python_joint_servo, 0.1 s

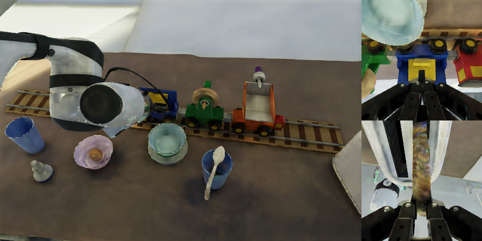R joints -18 -13 8 -123 -10 82 -22, 342 -507 245, -48 -12 -87, 23 -97 1, 13. L joints -33 -5 6 -142 74 168 92, 519 157 135, 67 -6 -74, 8 100 0, 1. Camera 9 2 705, 63 8 -77, 9 -100 -3
right.servo_j([-0.308, -0.233, 0.137, -2.139, -0.171, 1.423, -0.379])
right.gripper.move(0.013)
left.servo_j([-0.573, -0.093, 0.102, -2.477, 1.292, 2.929, 1.614])
left.gripper.move(0.001)

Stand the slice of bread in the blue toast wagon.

right.servo_j([-0.307, -0.233, 0.141, -2.016, -0.164, 1.296, -0.379])
left.gripper.move(0.000)
